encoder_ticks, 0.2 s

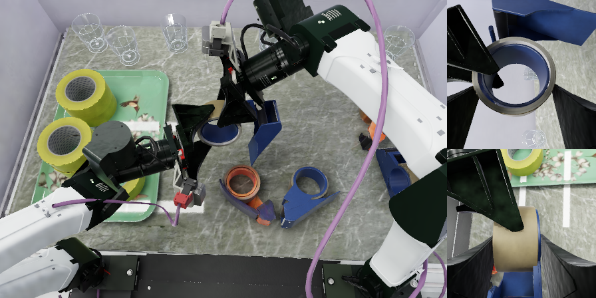R joints 32 109 106 -59 -54 -40, 290 26 244, -20 83 -51, 97 9 -24, 50. L joints -34 67 24 36 35 80, 269 46 213, 37 -92 -11, -27 1 -96, 86. Camera -1 2 731, 40 3 -92, 3 -100 -2
2410,3293,3258,1382,1429,1588,50,1655,2806,2319,2455,2443,2954,86

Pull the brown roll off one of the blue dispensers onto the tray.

2410,3293,3258,1383,1428,1589,33,1654,2805,2319,2457,2442,2954,84
